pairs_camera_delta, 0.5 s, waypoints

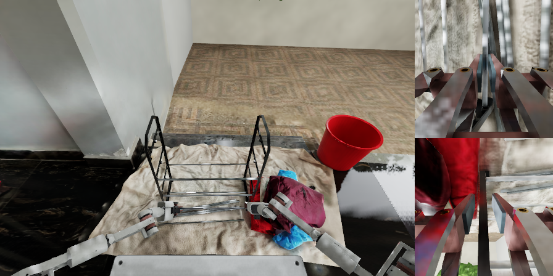R 225 340 1011, 1 22 98, -100 1 1, 25. L -148 378 1055, 31 26 91, 2 96 -28, 8. Base. Camera 1051, 0 -71 -71

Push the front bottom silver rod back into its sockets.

R: position x=+0 y=+1 z=+8 rotation rx=+0.0 ry=-0.1 rz=+0.1 grip=-1 | L: position x=+0 y=+0 z=+0 rotation rx=-0.2 ry=-0.1 rz=-0.5 grip=-3 | base forward=+0 left=+0 turn_left=+0.0
